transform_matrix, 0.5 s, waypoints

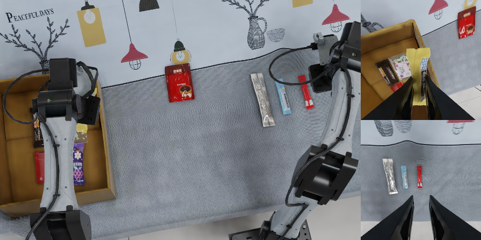R 363 -424 148, 17 0 -99, 0 -100 0, 32. L 398 169 174, 21 -10 -97, -37 -93 2, 23. Camera 32 3 1419, 23 -4 -97, -19 -98 0
right matrix: 0.986 0.001 0.166 0.363 0.002 -1.000 -0.004 -0.424 0.166 0.004 -0.986 0.148; gripper: 0.032
left matrix: 0.907 -0.368 0.206 0.398 -0.355 -0.930 -0.098 0.169 0.228 0.015 -0.974 0.174; gripper: 0.023

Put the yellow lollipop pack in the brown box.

right matrix: 0.986 0.000 0.167 0.363 0.001 -1.000 -0.005 -0.424 0.167 0.005 -0.986 0.148
left matrix: 0.963 -0.081 0.258 0.406 -0.078 -0.997 -0.019 0.229 0.259 -0.001 -0.966 0.140; gripper: 0.020
